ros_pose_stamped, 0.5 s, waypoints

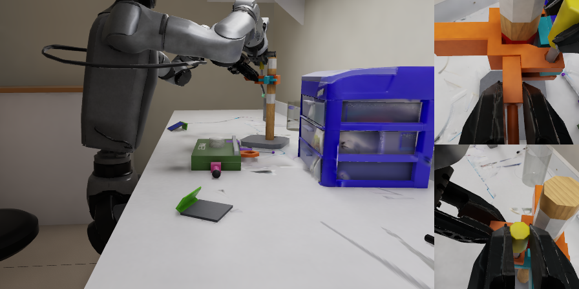R 348 124 242, 42 79 -45, 89 -46 0, 12. L 345 159 197, 67 -45 -59, -57 -82 -1, 12. Camera 85 -795 208, 14 97 -21, 99 -14 0
right_pose: {position: {x: 0.3483, y: 0.1241, z: 0.2418}, orientation: {x: -0.727, y: -0.441, z: -0.451, w: 0.270}}
right_gripper: {position: 0.0122}
left_pose: {position: {x: 0.3455, y: 0.1594, z: 0.1966}, orientation: {x: 0.852, y: -0.267, z: 0.432, w: 0.128}}
left_gripper: {position: 0.0119}

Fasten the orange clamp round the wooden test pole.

right_pose: {position: {x: 0.3476, y: 0.1247, z: 0.2256}, orientation: {x: -0.727, y: -0.442, z: -0.451, w: 0.271}}
right_gripper: {position: 0.0000}
left_pose: {position: {x: 0.3454, y: 0.1594, z: 0.1964}, orientation: {x: 0.852, y: -0.266, z: 0.431, w: 0.128}}
left_gripper: {position: 0.0000}
